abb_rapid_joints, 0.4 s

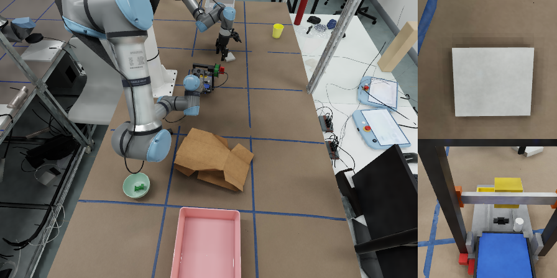R joints 19 -75 96 -26 102 5, 304 -100 50, 10 64 -77, 99 -15 0, 30. L joints -37 -110 -96 -104 -125 -87, 404 279 23, -15 -7 -99, 42 -91 0, 87. Camera 413 -1115 1010, -4 57 -82, 100 6 0
T_ROB_R: MoveAbsJ [19.5,-75.5,95.6,-25.6,101.9,5.4], vmax, fine, tool0;
T_ROB_R: g_MoveTo 30.3;
T_ROB_L: MoveAbsJ [-37.4,-110.1,-95.7,-104.3,-124.6,-87.2], vmax, fine, tool0;
T_ROB_L: g_MoveTo 87.4;

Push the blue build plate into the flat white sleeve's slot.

T_ROB_R: MoveAbsJ [19.5,-77.8,96.3,-23.8,102.0,5.4], vmax, fine, tool0;
T_ROB_R: g_MoveTo 0.0;
T_ROB_L: MoveAbsJ [-38.0,-111.3,-91.6,-106.5,-125.4,-86.5], vmax, fine, tool0;
